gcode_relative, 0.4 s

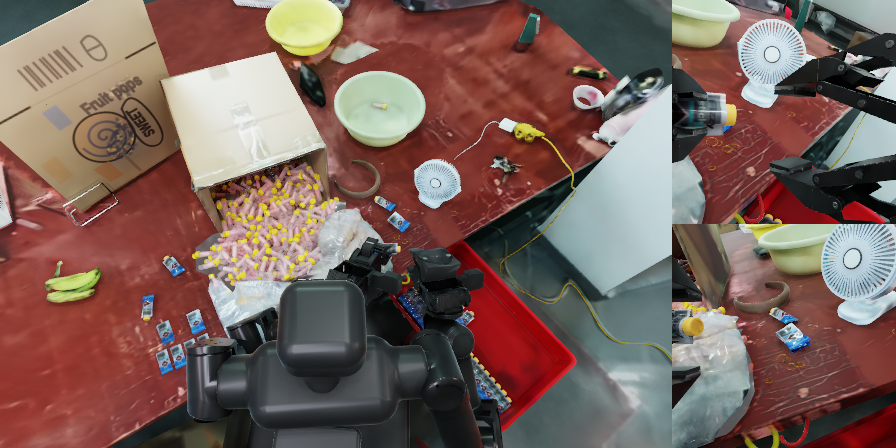R 337 -258 194, 75 21 -62, -64 0 -77, 48. L 379 -188 170, 61 -63 -49, -63 -1 -77, 20. Camera -114 -24 1282, 47 -1 -88, -4 -100 -1

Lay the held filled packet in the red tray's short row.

T1 G91 G1 X3.9 Y2.7 Z-0.7 A1.3 B-0.4 C0.1 S47.8
T2 G91 G1 X2.5 Y-9.9 Z-3.3 A1.1 B-0.1 C0.4 S7.9
